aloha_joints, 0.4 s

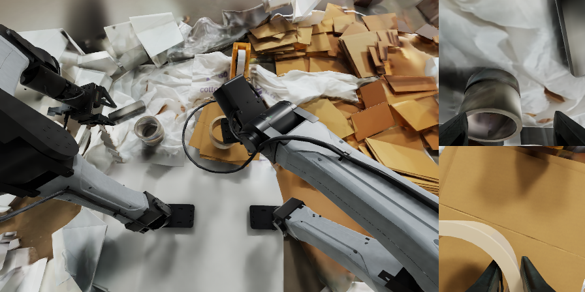R joints 37 74 53 -44 12 24, 261 -39 135, 47 8 -88, 18 -98 0, 16. L joints 36 114 98 -80 13 -60, 309 369 117, 5 -25 -97, 99 13 2, 63. Camera 54 6 561, 32 1 -95, 2 -100 -1
[0.635, 1.996, 1.707, -1.389, 0.232, -1.049, 0.65, 0.643, 1.283, 0.925, -0.760, 0.215, 0.412, 0.16]

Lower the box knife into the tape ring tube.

[0.663, 2.089, 1.820, -1.397, 0.194, -1.134, 0.65, 0.787, 1.463, 1.111, -0.740, 0.265, 0.502, 0.00]
